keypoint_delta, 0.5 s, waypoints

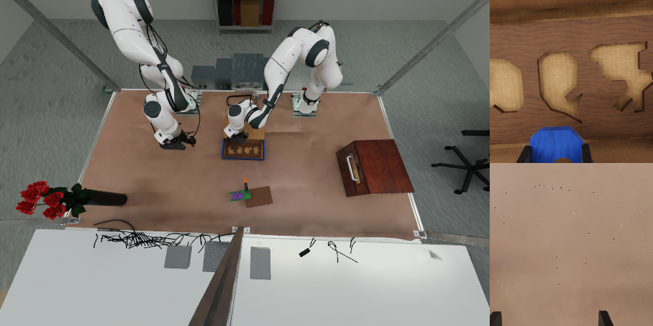R -375 823 389, 0 100 1, -100 0 3, 75. L -55 972 501, 1 100 1, -99 0 11, 39. Camera 1063, -1 95 31, 100 1 0

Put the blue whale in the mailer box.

R500500499496499501505500500 L498517450537500495461500505
